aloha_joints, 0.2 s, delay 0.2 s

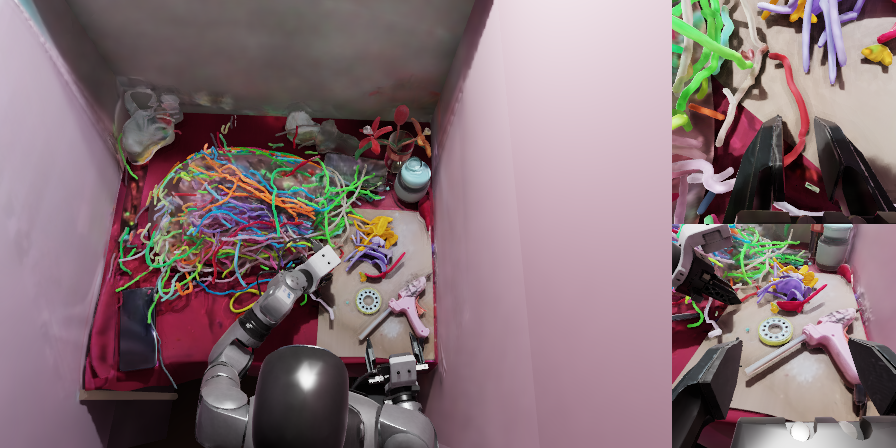R joints 51 -17 13 -42 7 -3 3, 160 -138 95, 92 18 -33, 19 -98 -1, 80. L joints -39 18 -31 -4 -7 68 -19, 321 2 14, 45 -45 -77, -76 -65 -6, 22. Camera 42 -20 1108, 34 1 -94, 5 -100 1
[-0.683, 0.311, -0.549, -0.061, -0.122, 1.186, -0.330, 0.28, 0.894, -0.299, 0.227, -0.734, 0.123, -0.052, 0.054, 1.00]

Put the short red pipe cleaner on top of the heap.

[-0.676, 0.308, -0.565, -0.033, -0.118, 1.145, -0.335, 0.27, 0.894, -0.299, 0.227, -0.734, 0.123, -0.052, 0.054, 1.00]
